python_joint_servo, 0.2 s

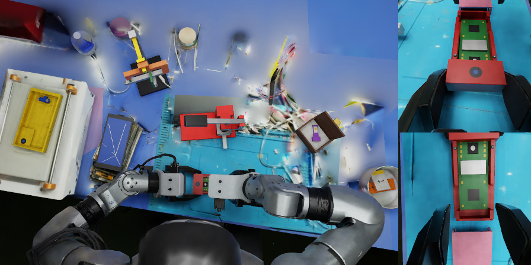R joints -53 -55 59 -48 41 76 20, 147 -75 48, 0 32 -95, 100 -4 -2, 41. L joints -22 52 -55 -1 -19 -12 -36, 151 9 12, 1 -90 -44, -100 0 -2, 50. Camera 159 8 873, 14 0 -99, 4 -100 1
right.servo_j([-0.932, -0.955, 1.026, -0.832, 0.719, 1.321, 0.344])
right.gripper.move(0.041)
left.servo_j([-0.375, 0.904, -0.953, -0.023, -0.335, -0.213, -0.631])
left.gripper.move(0.050)

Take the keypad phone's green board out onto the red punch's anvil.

right.servo_j([-0.946, -0.943, 1.026, -0.838, 0.714, 1.318, 0.340])
left.gripper.move(0.034)
